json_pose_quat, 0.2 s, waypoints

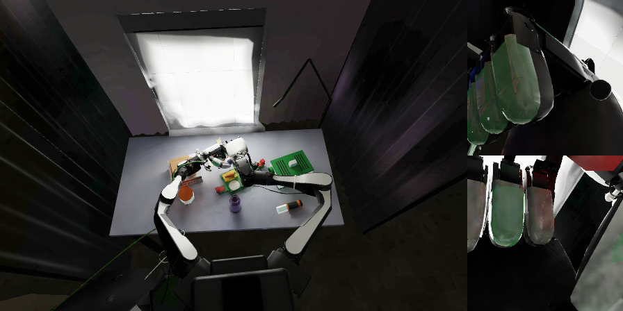R 491 -32 215, 17 52 -84, -95 -12 -27, 57, tips 47 111 72, 48 31 76, 23 73 8, 36 71 -7, 49 71 -22. L 507 -5 140, -48 -87 12, 87 -49 -1, 29, tips 28 -100 76, 27 -43 79, 18 -73 13, 35 -70 1, 50 -70 -13. Camera -133 8 1280, 51 -2 -86, -9 -100 -2
{"right": {"position": [0.491, -0.032, 0.215], "rotation": [0.266, -0.742, 0.607, 0.101], "gripper": 0.057, "thumb": [0.047, 0.111, 0.072], "index": [0.048, 0.031, 0.076], "middle": [0.023, 0.073, 0.008], "ring": [0.036, 0.071, -0.007], "little": [0.049, 0.071, -0.022]}, "left": {"position": [0.507, -0.005, 0.140], "rotation": [0.375, 0.569, 0.341, -0.648], "gripper": 0.029, "thumb": [0.028, -0.100, 0.076], "index": [0.027, -0.043, 0.079], "middle": [0.018, -0.073, 0.013], "ring": [0.035, -0.070, 0.001], "little": [0.050, -0.070, -0.013]}}

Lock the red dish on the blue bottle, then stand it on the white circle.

{"right": {"position": [0.490, -0.033, 0.219], "rotation": [0.269, -0.750, 0.595, 0.105], "gripper": 0.014, "thumb": [0.047, 0.112, 0.072], "index": [0.048, 0.030, 0.076]}, "left": {"position": [0.509, -0.004, 0.139], "rotation": [0.377, 0.567, 0.346, -0.646], "gripper": 0.000, "thumb": [0.028, -0.101, 0.076], "index": [0.028, -0.043, 0.079]}}
